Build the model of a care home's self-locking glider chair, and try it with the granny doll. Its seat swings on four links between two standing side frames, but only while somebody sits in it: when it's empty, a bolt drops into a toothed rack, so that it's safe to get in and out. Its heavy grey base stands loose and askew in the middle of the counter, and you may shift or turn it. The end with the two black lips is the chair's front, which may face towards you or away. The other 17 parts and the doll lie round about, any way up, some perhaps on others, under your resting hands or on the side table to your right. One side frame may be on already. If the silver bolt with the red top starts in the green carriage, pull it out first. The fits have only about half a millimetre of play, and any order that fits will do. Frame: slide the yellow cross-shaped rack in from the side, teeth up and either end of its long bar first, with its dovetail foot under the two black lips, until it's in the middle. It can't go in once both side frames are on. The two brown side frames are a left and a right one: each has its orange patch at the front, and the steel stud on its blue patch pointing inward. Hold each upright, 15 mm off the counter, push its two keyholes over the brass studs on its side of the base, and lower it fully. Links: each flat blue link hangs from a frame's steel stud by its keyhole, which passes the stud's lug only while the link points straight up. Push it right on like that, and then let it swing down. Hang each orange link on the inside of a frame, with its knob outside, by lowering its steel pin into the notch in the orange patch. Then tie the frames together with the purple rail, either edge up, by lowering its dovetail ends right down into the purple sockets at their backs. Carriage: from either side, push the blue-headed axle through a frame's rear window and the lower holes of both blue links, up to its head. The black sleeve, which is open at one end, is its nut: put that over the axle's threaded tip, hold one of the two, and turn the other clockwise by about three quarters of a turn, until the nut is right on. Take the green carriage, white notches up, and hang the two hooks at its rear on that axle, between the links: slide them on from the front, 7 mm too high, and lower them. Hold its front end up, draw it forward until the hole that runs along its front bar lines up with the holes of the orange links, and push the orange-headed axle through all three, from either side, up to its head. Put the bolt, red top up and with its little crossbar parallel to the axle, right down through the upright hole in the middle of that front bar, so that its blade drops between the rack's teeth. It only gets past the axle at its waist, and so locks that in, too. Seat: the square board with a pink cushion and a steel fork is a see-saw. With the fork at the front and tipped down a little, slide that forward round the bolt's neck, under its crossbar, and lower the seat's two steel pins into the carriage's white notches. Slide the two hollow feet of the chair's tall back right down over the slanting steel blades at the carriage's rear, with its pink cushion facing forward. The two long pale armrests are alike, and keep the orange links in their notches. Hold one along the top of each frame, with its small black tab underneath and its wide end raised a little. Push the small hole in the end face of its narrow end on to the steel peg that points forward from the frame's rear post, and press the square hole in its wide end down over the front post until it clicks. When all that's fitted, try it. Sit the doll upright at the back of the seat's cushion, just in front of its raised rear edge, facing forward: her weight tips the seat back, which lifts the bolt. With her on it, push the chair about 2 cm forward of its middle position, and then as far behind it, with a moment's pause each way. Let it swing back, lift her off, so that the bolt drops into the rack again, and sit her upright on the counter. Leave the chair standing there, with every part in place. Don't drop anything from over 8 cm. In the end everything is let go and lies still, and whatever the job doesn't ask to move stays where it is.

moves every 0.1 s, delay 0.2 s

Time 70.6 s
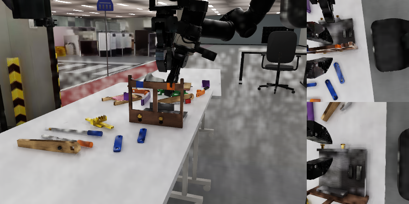C516 R518561493475596508470500405031e599494535 L512532455499600505456504410034e517452371

L466499496509503515500
L481501497505501508500e506507485
L482505495505500508500e508510485
L473508495509501512500
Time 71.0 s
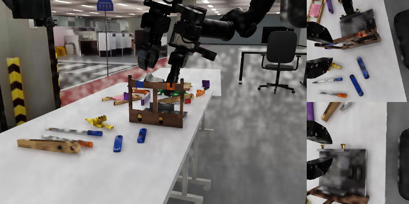C516 R518561493475596508469500405031e599494535 L497530454478596517450504413034e519451362

L480508493506501508500
L483512494506501507500
L476517494509501511500
L483518490506499508500
